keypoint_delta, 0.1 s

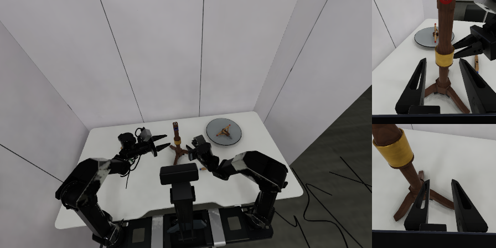R 1 689 457, -51 33 80, 86 13 50, 33. L -119 621 443, 89 11 43, 43 2 -90, 48. Camera 809, -3 75 66, 100 3 0

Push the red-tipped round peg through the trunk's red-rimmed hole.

R507494530523515513520520496 L514496475497484528476483527
